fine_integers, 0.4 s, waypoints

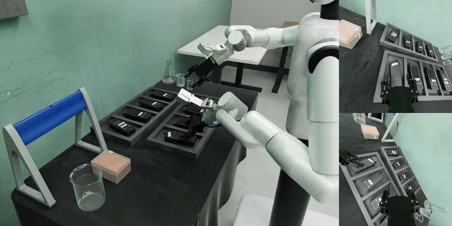R 472 -57 203, 64 40 -66, 76 -43 48, 53. L 401 139 82, 73 -16 -67, 15 -91 38, 65. Camera 46 928 650, 41 -76 -50, -88 -47 0
47197,-5671,20262,22833,16430,12695,5267,40082,13874,8158,25930,4182,10904,6454

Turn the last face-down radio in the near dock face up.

50973,-4041,25762,18503,20877,12119,5214,40073,12546,6326,29554,2787,12244,6422
